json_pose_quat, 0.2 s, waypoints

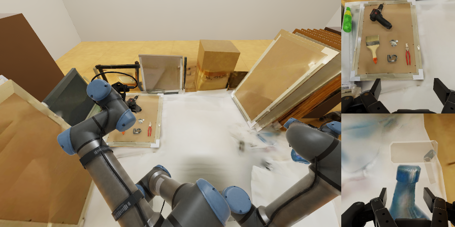R 362 -863 81, 17 -3 -98, -19 -98 0, 65. L 381 308 441, 49 0 -87, -3 -100 -2, 87. Camera -128 58 972, 68 1 -73, 1 -100 -1
{"right": {"position": [0.362, -0.863, 0.081], "rotation": [0.008, 0.991, -0.097, 0.087], "gripper": 0.065}, "left": {"position": [0.381, 0.308, 0.441], "rotation": [0.004, -0.967, 0.016, -0.256], "gripper": 0.087}}

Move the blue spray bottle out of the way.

{"right": {"position": [0.356, -0.866, 0.047], "rotation": [0.006, 0.994, -0.069, 0.086], "gripper": 0.025}}
